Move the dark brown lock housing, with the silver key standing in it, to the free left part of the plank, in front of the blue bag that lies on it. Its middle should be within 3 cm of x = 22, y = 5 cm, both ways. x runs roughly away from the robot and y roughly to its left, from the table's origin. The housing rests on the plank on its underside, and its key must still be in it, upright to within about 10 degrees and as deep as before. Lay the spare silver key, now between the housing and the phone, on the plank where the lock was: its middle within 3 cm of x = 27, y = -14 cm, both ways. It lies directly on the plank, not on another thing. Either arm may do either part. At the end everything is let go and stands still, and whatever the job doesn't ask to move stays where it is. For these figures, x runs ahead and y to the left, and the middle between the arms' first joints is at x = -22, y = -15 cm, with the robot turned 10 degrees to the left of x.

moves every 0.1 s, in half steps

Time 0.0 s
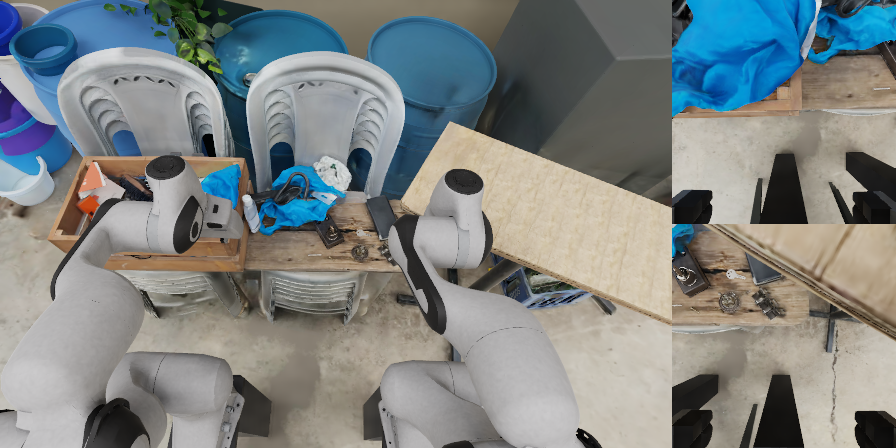C560 R562715358502600501600497500078e559634241 L426716365499600501600501496078e421632249

L511506506500484500500
L523512514500468500500
L543522523500454500500
L559534531499448498500
L572546541497444499500
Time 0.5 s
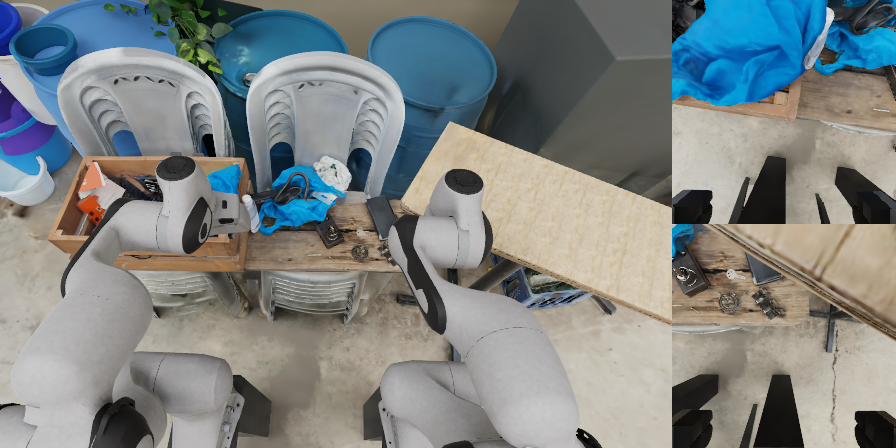C560 R562715358502600501600497500078e559634241 L431718367498600503599501517078e422631251

L577554547495444498500
L557544541495458498500
L557544545494460496495
L560544548494456496495
L548534540496462495500
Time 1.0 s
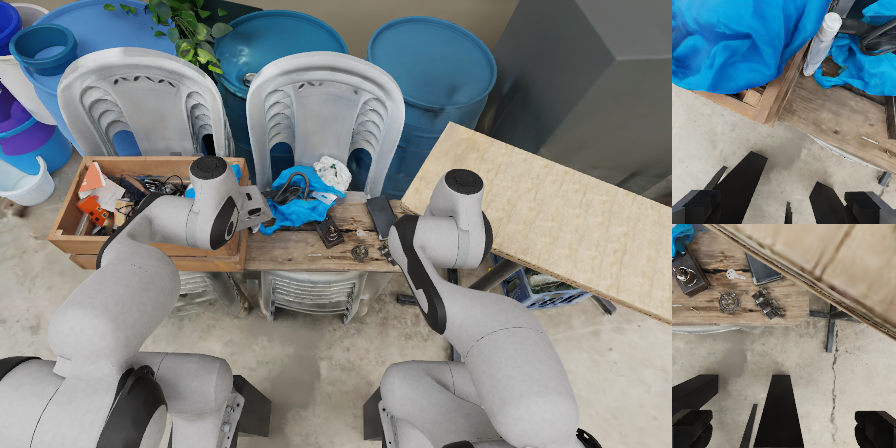C560 R562715358502600501600497500078e559634241 L443724372498600503590501543070e426627262

L558540543495460498500
L564542546497456497500
L552536540497462497500
L560542544496460495500
L566546546496456495500
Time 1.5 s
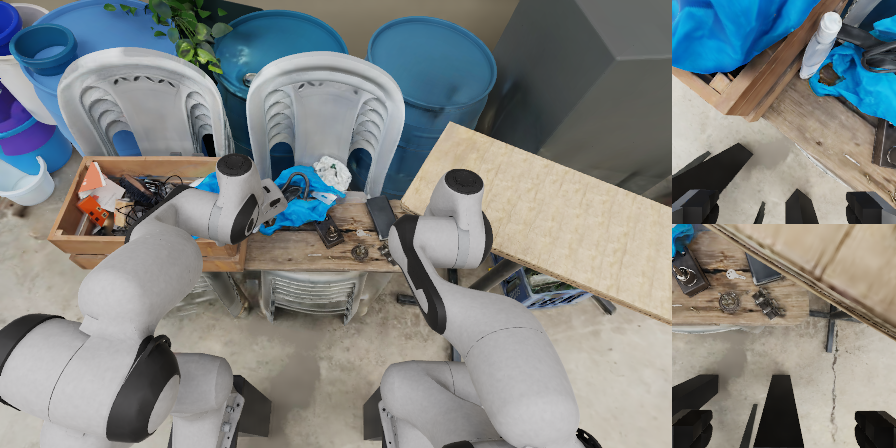C560 R562715358502600501600497500078e559634241 L453729378497600503578500562071e428626272

L554538540496462495500
L560542544496460495500
L566546546496456495500
L552538540497464497500
L559544544495462498500
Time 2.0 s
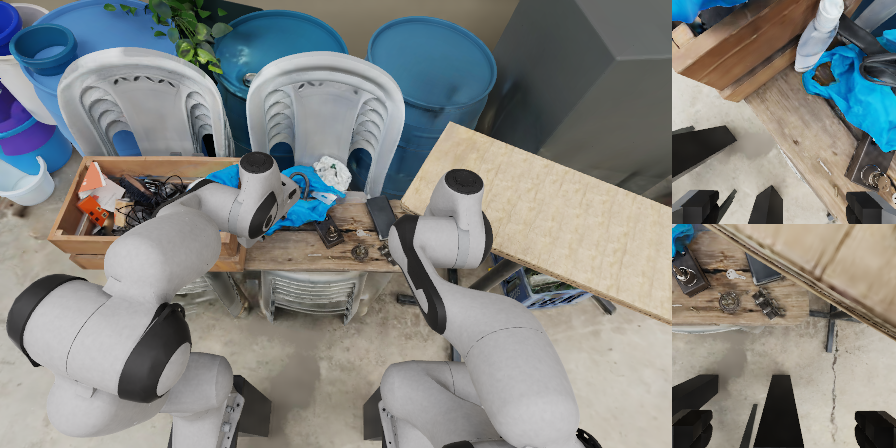C560 R562715358502600501600497500078e559634241 L464735383499600502561499580071e430626284

L562546547496458500500
L547540543496466502500
L555544546498464501496
L561548550498458501500
L549540542498466501500
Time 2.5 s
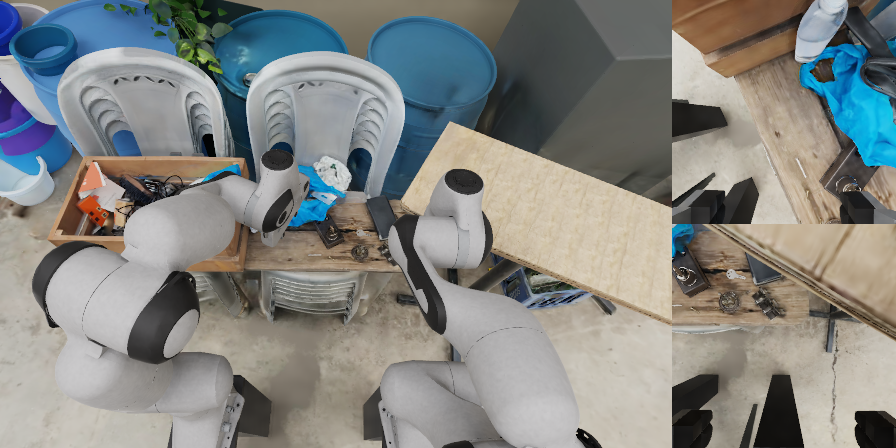C560 R562715358502600501600497500078e559634241 L473740389499600502540499592064e431627297

L560546544497464499500
L566550547497460499500
L556542539497466499500
L566548541497464499500
L571552543497460499500
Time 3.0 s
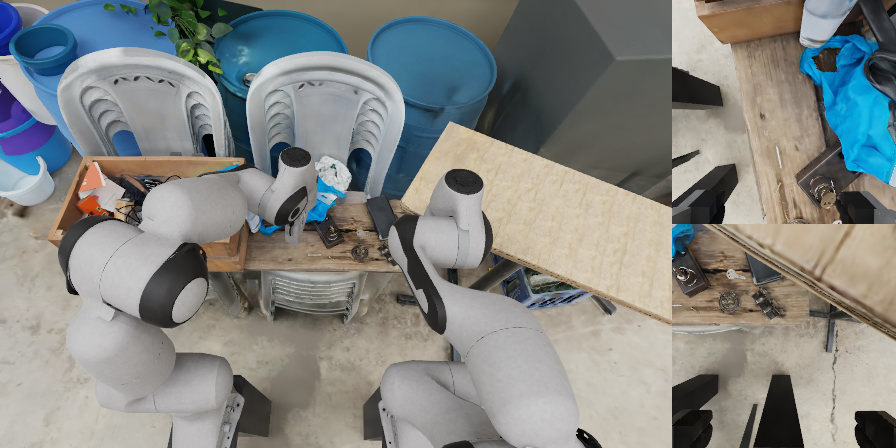C560 R562715358502600501600497500078e559634241 L483745395500600501517499598064e432631309

L557544536498466501500
L561552541498464501500
L563558545498460501500
L550550539499466503500
L552556539498466501500
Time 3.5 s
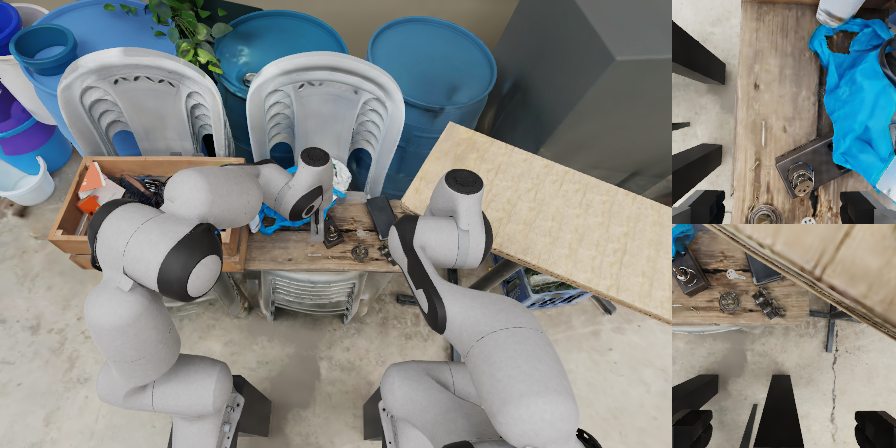C560 R562715358502600501600497500078e559634241 L494752400500600500494500600064e435636320

L546556537500466500500
L544554535501466502500
L538552532501466502500
L532548528501468502500
L526542524501472502500
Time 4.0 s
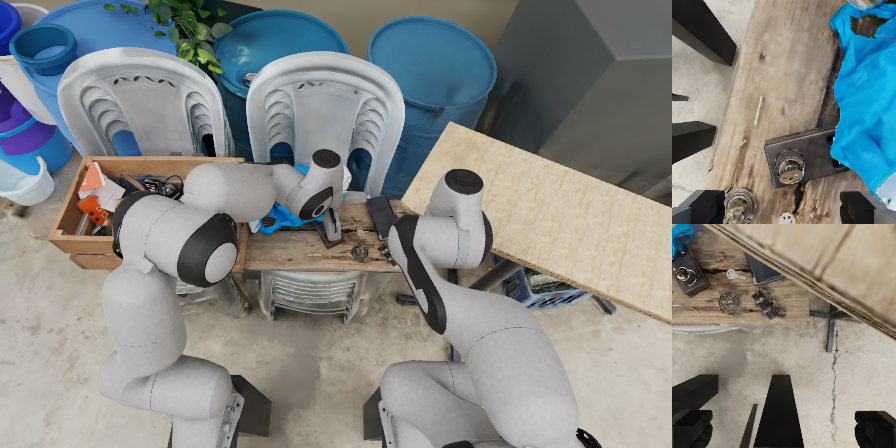C560 R562715358502600501600497500078e559634241 L500759404501600500474501596064e439642327

L520538522501476502500
L516532517502482504500
L513530516502480504500
L513530514502476504500
L513530514501472502500
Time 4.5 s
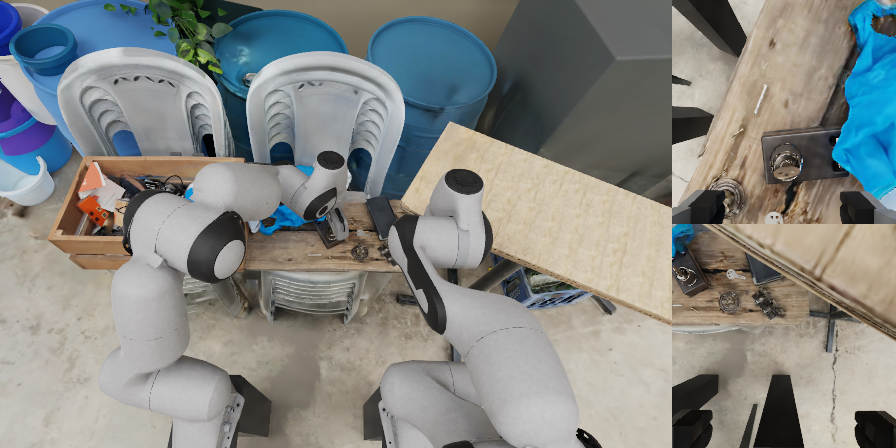C560 R562715358502600501600497500078e559634241 L502762405500600499462501592064e441644330

L512530512501474502500
L509526511501482502500
L507522510501490502500
L506518508501494502500
L506516508
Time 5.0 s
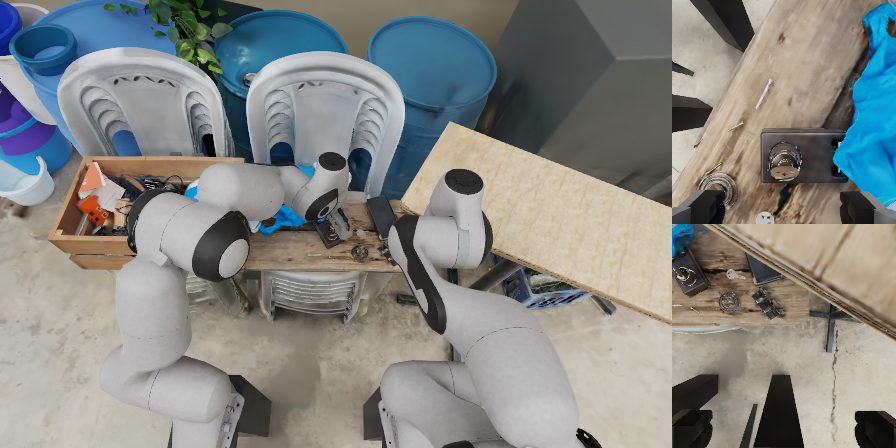C560 R562715358502600501600497500078e559634241 L503764406500600499453501588064e442645331

L506516508
L505516507
L505514507
L502512506
L502506504
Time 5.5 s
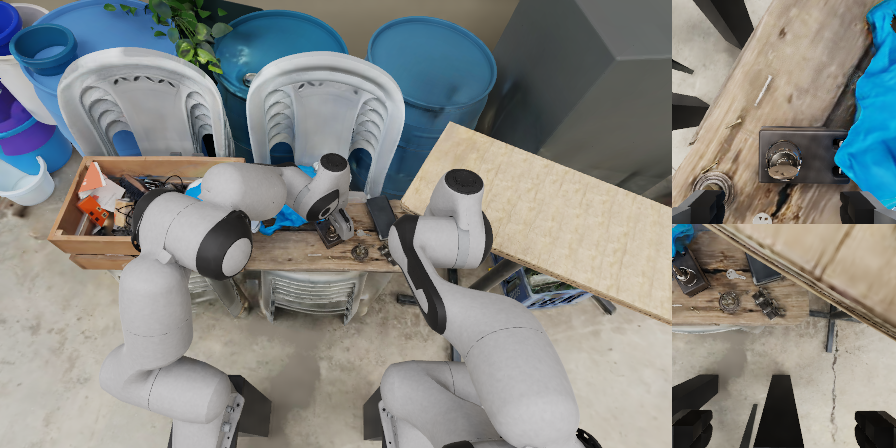C560 R562715358502600501600497500078e559634241 L504766407500600499451500587064e443647332

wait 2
L498496501
L497496499
L497496499
L497496497
L497496497
L497496497
L498496496
L498496496
L498526496500500500487
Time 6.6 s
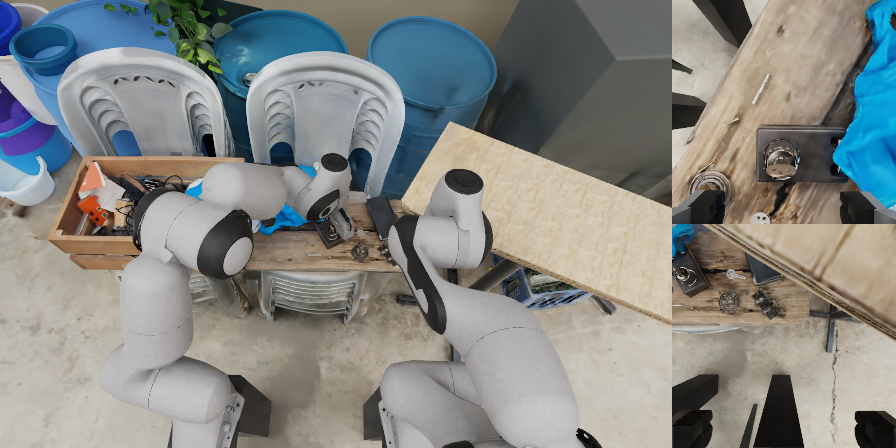C560 R562715358502600501600497500078e559634241 L504766407499600500452500587062e443648333

L501556497500502500487
L501558497500502500492
L505582496499502498509
L507596497
L506578499
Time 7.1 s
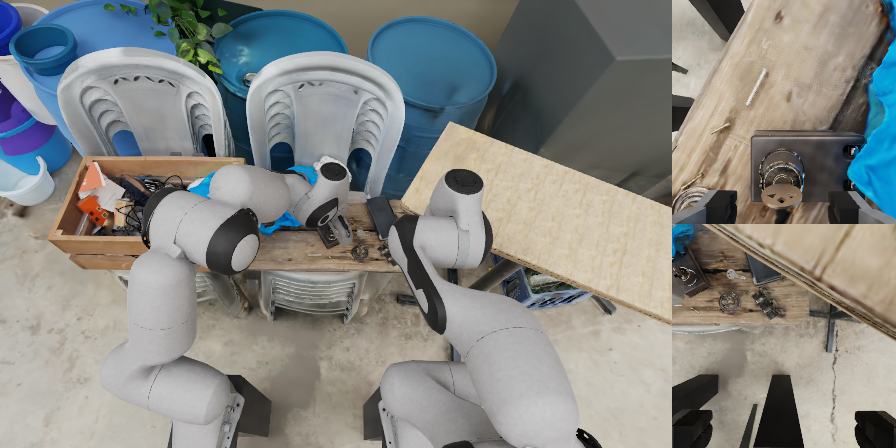C560 R562715358502600501600497500078e559634241 L503776406499600500453500588051e445651336

L507564501
L507548506
L508530508
L508522509
L508516508
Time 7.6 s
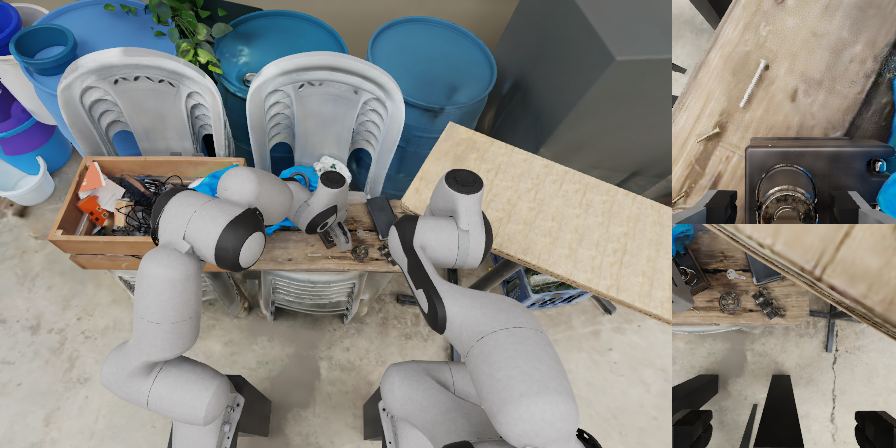C560 R562715358502600501600497500078e559634241 L503782406500600499453500588051e447655339

L508514508
L508512508
L508512508
L508512508
L505512507
L504510505500500500473
L502508504500500500473
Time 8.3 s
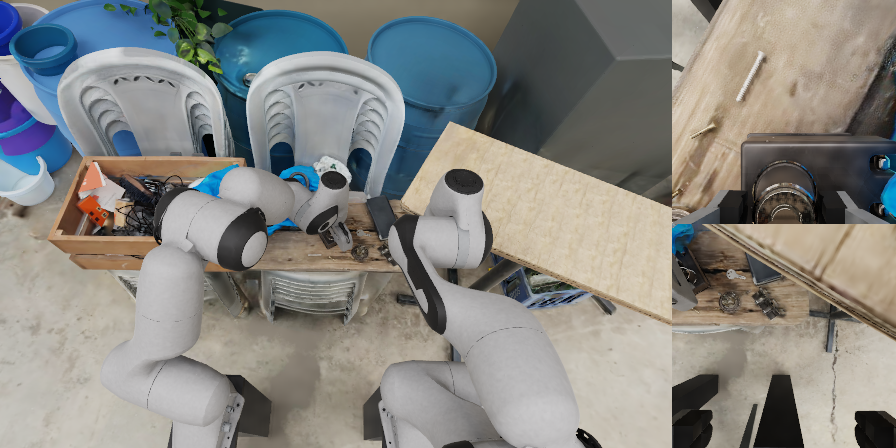C560 R562715358502600501600497500078e559634241 L504784407500600500453500588034e447656339

L501502502500500500485
L500500500500500500494
L500500500500500500494
L500500500500500500494
L500496500497500499504
L500490500495500498500
L500488491492500497500
L499484483489500496500
L500484465489500496500
L500482445489500496500
L496478425489500496500
L491472410489500496500
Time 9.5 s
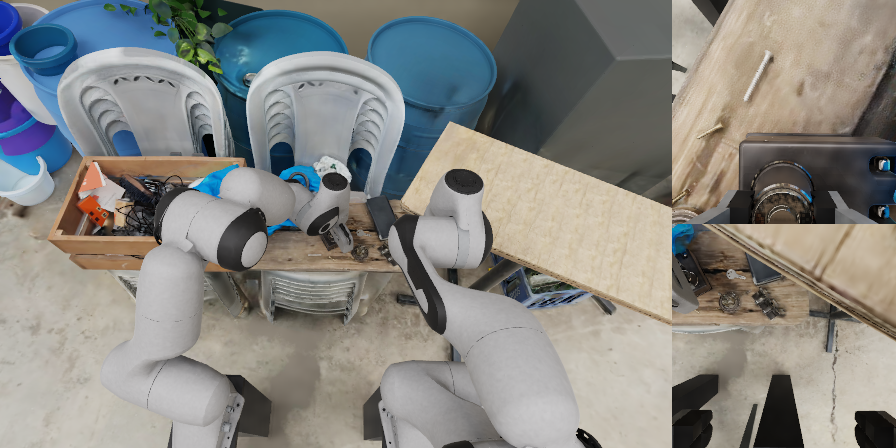C560 R562715358502600501600497500078e559634241 L505784405500600499453501588030e447656339

L488472418491498495500
L481460421497496497500
L476446425499496498500
L472434431504496500500
L471422438507496501500
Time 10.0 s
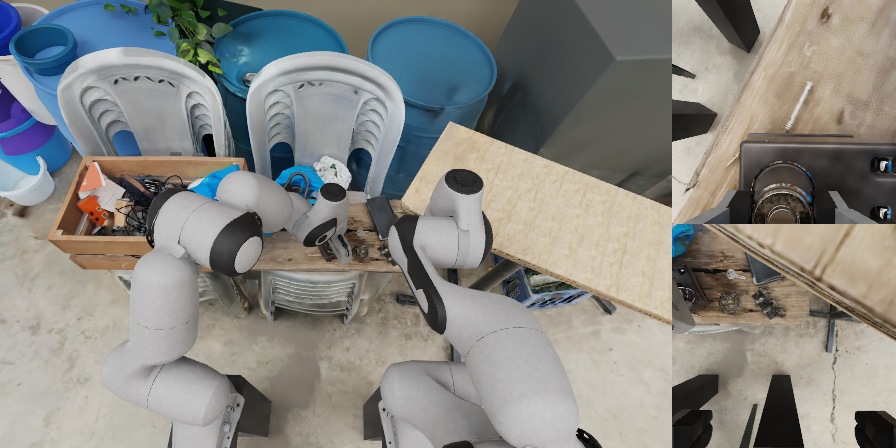C560 R562715358502600501600497500078e559634241 L504783395500600497454502589030e447651335

L476426454506496499500
L479438468
L482452478
L486464482
L487470484
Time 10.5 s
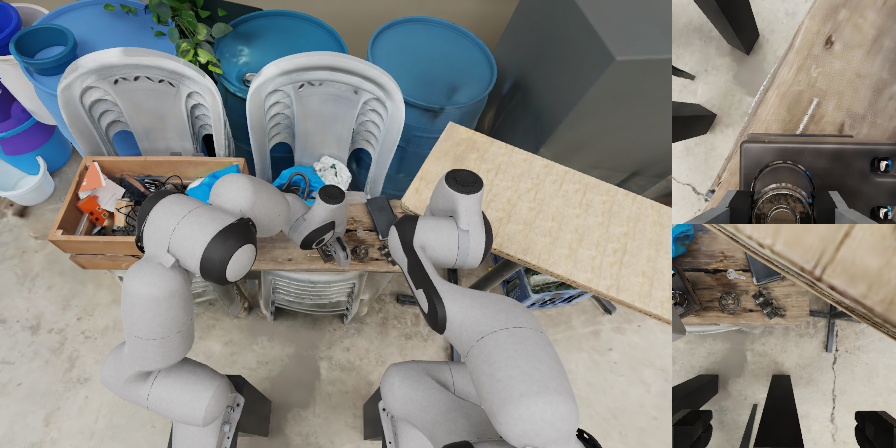C560 R562715358503600501600497500078e559634241 L502777391499600500453500588030e445646330

L487472486
L488472488
L492474491
L494480496
L497488499
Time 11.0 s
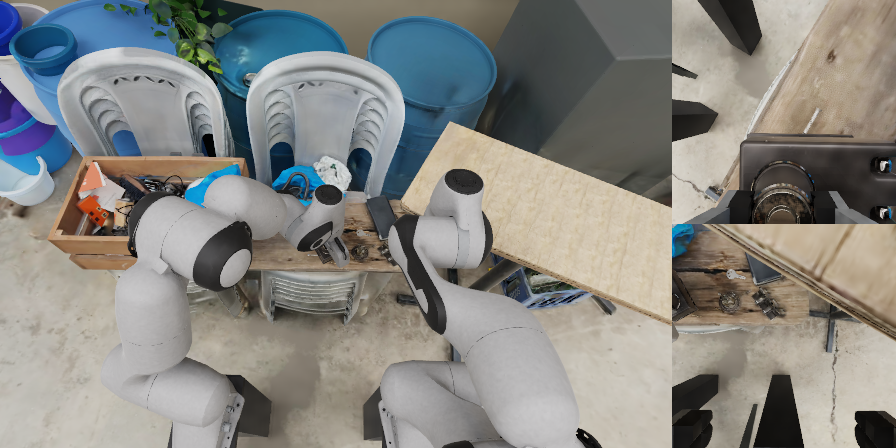C560 R562715358503600501600497500078e559634241 L500773389500600501451499587030e444643327

hold
L502506504
L503510503
L503510503
L504508505
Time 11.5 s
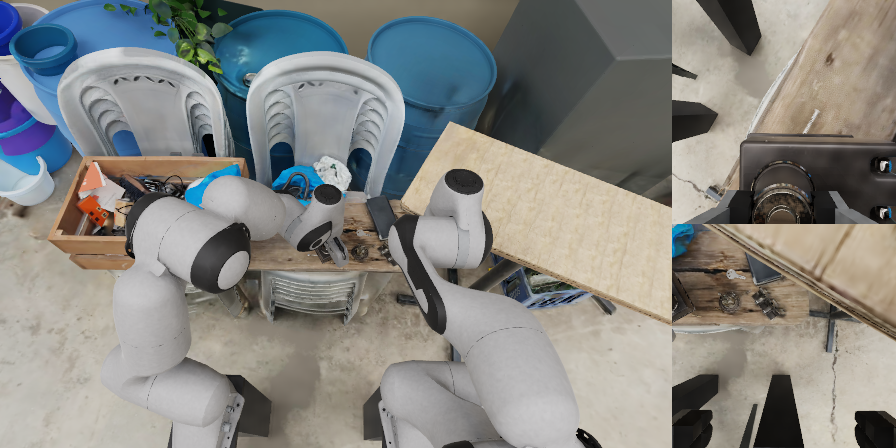C560 R562715358503600501600497500078e559634241 L500773389500600501452499588030e444642326

L504508505
L504508505
L504506505
L505504507
L505502507
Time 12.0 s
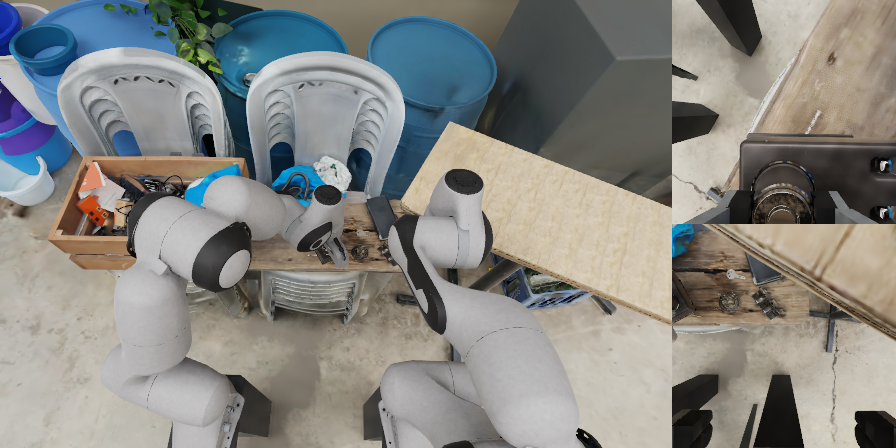C560 R562715358503600501600497500078e559634241 L500774388500600500452500588030e444643326

L503500507
L502500504
hold
hold
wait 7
L481498497501510502500
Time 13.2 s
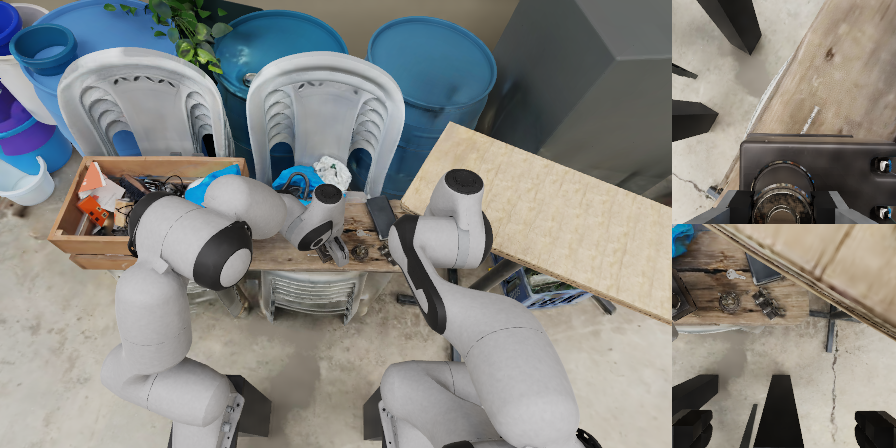C560 R562715358503600501600497500078e559634241 L501774389500600500453500588030e444643327

L464498498501518502500
L436496497501524502500
L411494497501526502500
L424490496503518501500
L418484492503516501500
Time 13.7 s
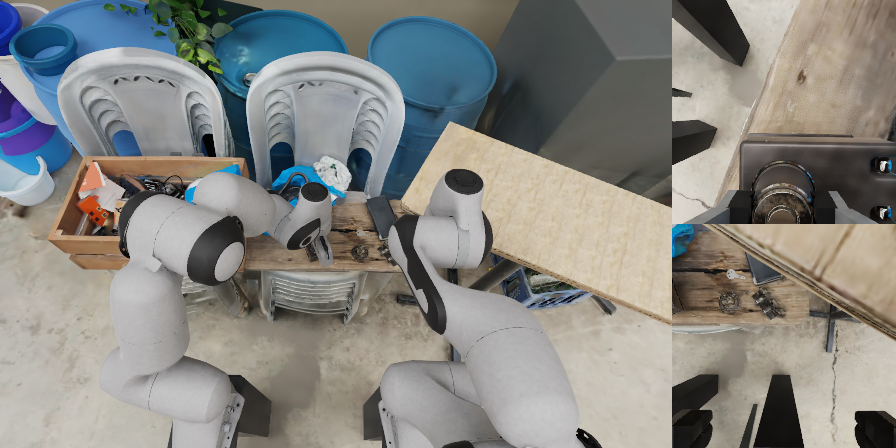C560 R562715358503600501600497500078e559634241 L490776391500600498464501593030e440642328

L415480489504516500500
L414478487504518500500
L405482487504518500500
L401484488504518498500
L409488487504518498500
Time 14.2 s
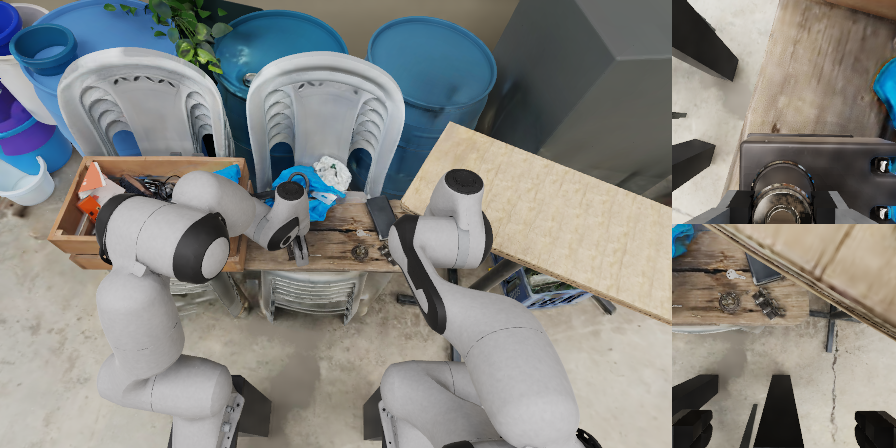C560 R562715358503600501600497500078e559634241 L475775391499600499476501597030e434640326

L427502488504518498500
L446512486503516501500
L464520487503516501500
L476518491503514501500
L484522494504514500500
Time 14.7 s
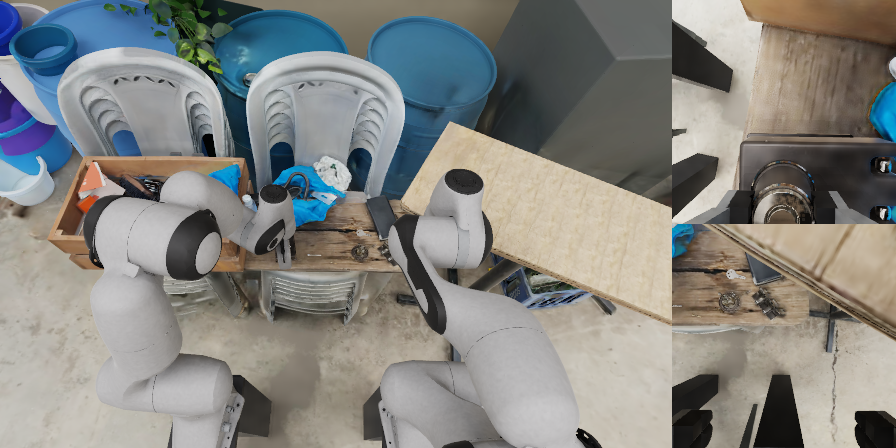C560 R562715358503600501600497500078e559634241 L466778390500600498485502599030e431639326

L488524498504516500500
L488526498504516500500
L489526500503516503500
L489524500503510503500
L490520502503508503500
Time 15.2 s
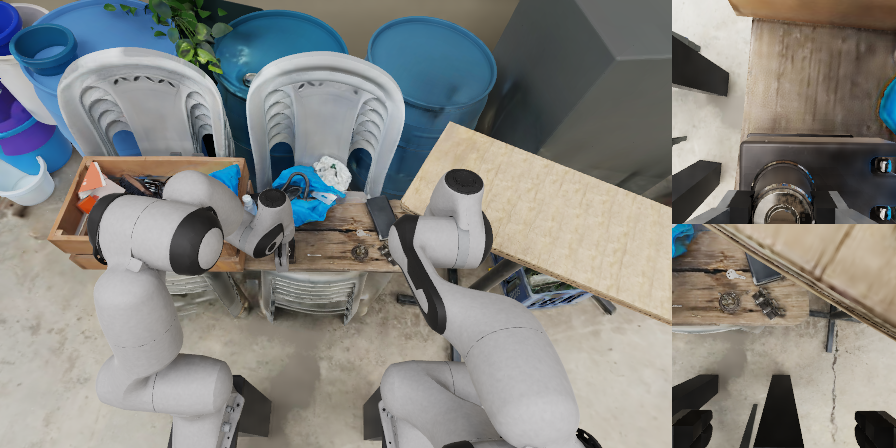C560 R562715358503600501600497500078e559634241 L466782389501600498491502600030e431641328

L492518506505506502500
L492516506505504502500
L494514507505504502500
L496512506
L496508506
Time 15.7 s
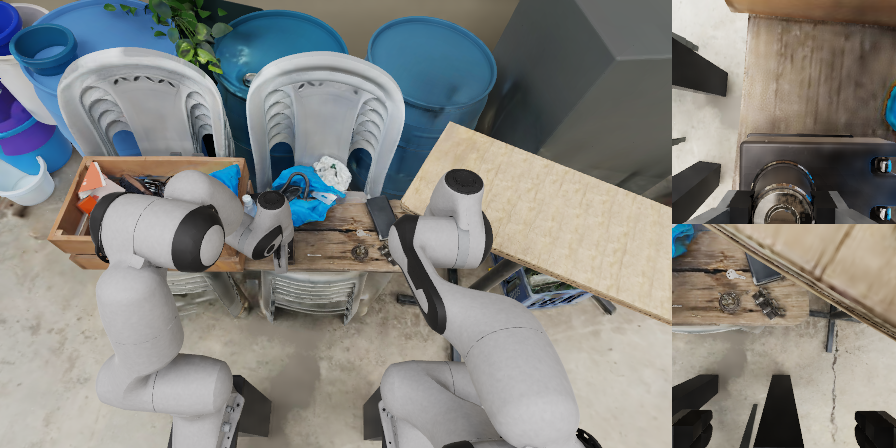C560 R562715358503600501600497500078e559634241 L465784389501600498492502600030e431642330

L498506505
L496504506
L496504506
L498504505503502503528
L501504502501500502528
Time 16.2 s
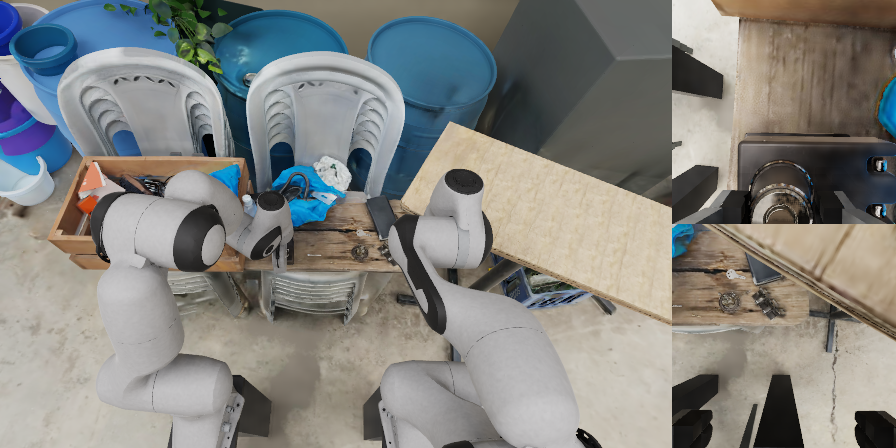C560 R562715358503600501600497500078e559634241 L465784390500600500495500600046e431642330

L502504499501498502521
L500506496
L499506494
L499506494
L498506494
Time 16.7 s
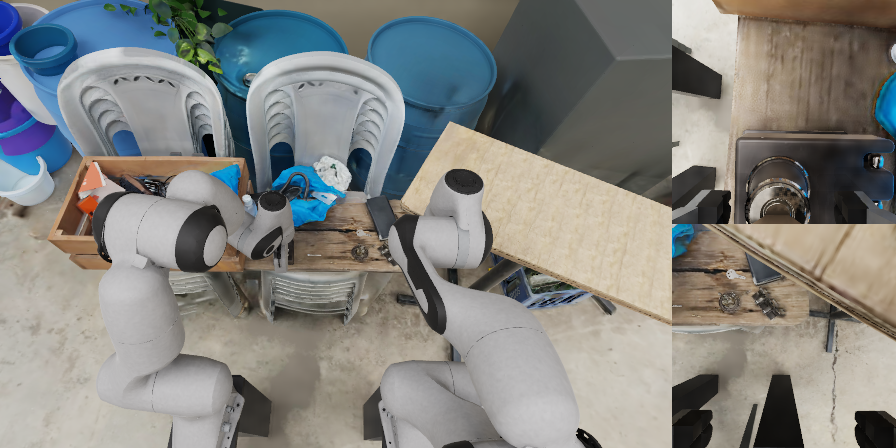C560 R562715358503600501600497500078e559634241 L465784390499600501494499600058e432642330

L498504496
L498504496
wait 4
L504486500
L511474500
L529452502500514500500
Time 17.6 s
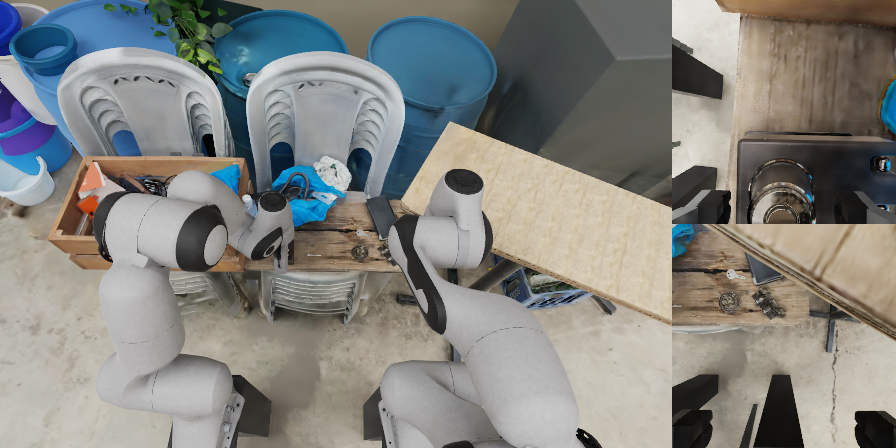C560 R562715358503600501600497500078e559634241 L465784390499600500494500600058e432643330

L547430508500530500500
L568424516498540501500
L578428523498542501500
L575442526497538499500
L578462529497538499500
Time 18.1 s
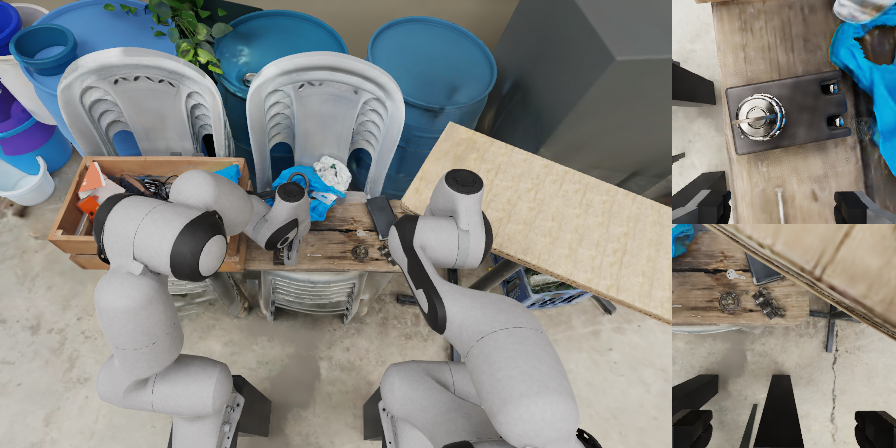C560 R562715358503600501600497500078e559634241 L477775393499600502513498599058e433640327

L582480532496538500500
L584492533496538500500
L594504536493538499495
L598510540493540499495
L594512542496540500500
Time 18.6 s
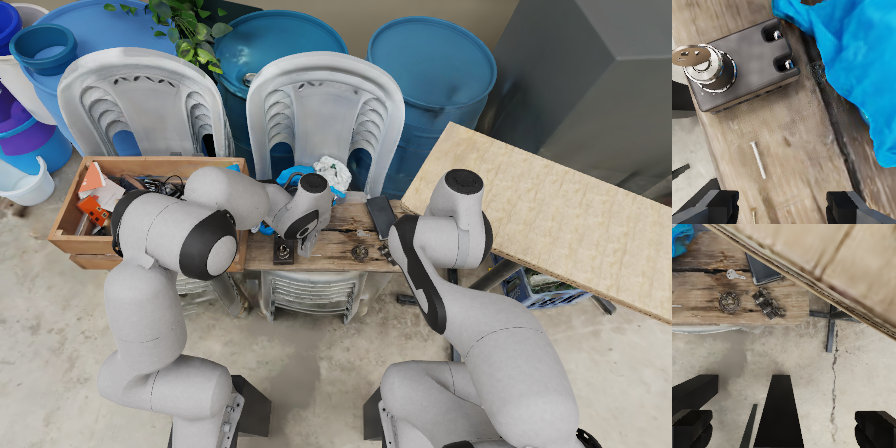C560 R562715358503600501600497500078e559634241 L491772397500600502533498594049e437643329

L595512544496540500500
L598510545496540500500
L594508542496540500500
L597510543496540500496
L597514543496542500500
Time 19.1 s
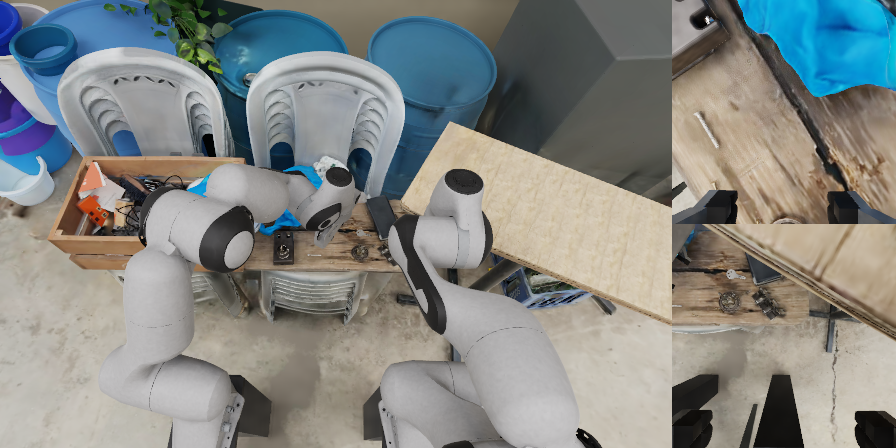C560 R562715358503600501600497500078e559634241 L509774405500600502555498583047e444652337

L594516542496540500500
L592530541496540500500
L587542541496540500500
L581548537496538500500
L560536528496530500500
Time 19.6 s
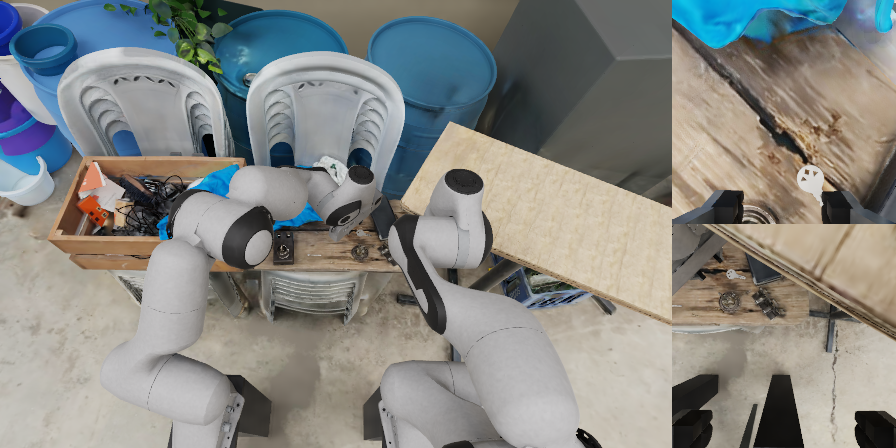C560 R562715358503600501600497500078e559634241 L523780410500600502572499570043e450663343

L544538522496528500500
L530534518497528499500
L522530515497528499500
L520526511497526499500
L519520509497524499500
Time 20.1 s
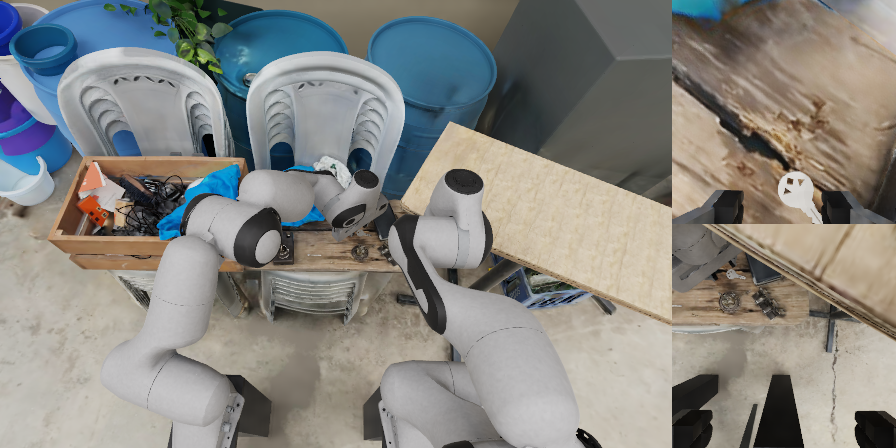C560 R562715358503600501600497500078e559634241 L526788412499600501580500559043e453670347

L519510509497518499500
L518508507499516498500
L516506506499516498500
L516508506499518498500
L514510507499518498500
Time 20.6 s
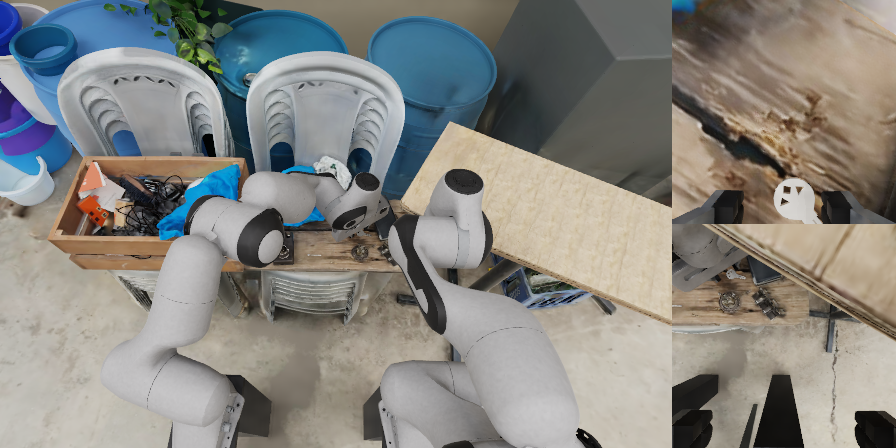C560 R562715358503600501600497500078e559634241 L527791412499600501584501554043e454673348

L514510507499516498500
L514504507498514496500
L516500506498510496500
L517494508498508496500
L514492507498508496500
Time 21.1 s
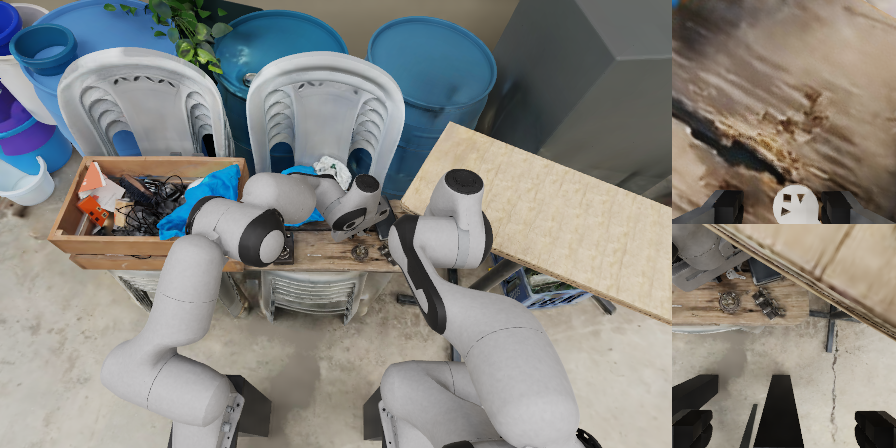C560 R562715358503600501600497500078e559634241 L527793412499600501586501551043e454675349

L514492507498508496500
L513492505498508496500
L513494505498506496500
L512496502
L506498499
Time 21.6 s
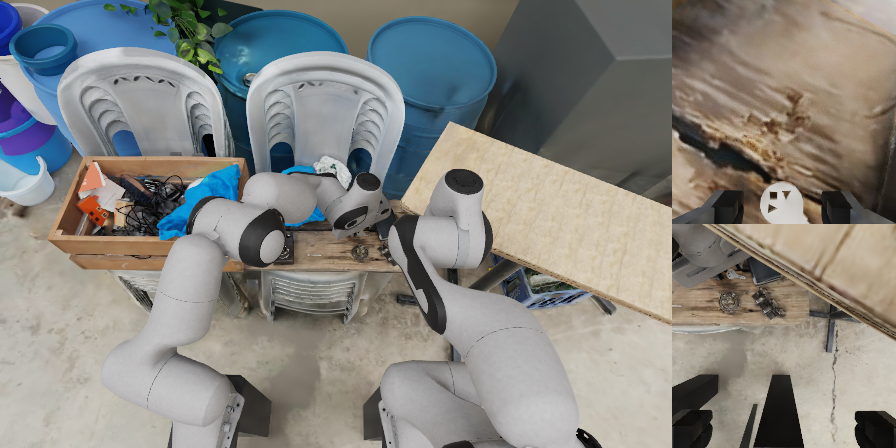C560 R562715358503600501600497500078e559634241 L528792413500600501588499548043e454675349

hold
hold
L497500497
L497498497
hold
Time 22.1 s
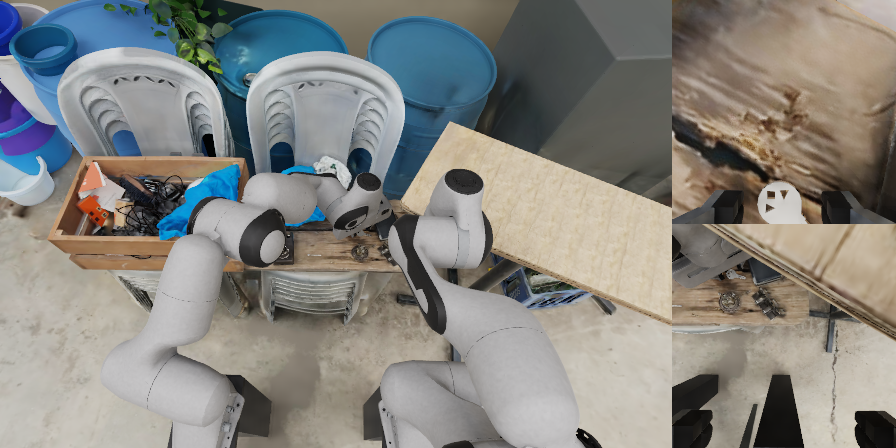C560 R562715358503600501600497500078e559634241 L529793413500600501588500547043e454676349

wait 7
L499502498
L498506496
L498508496
L498512494
L498514494
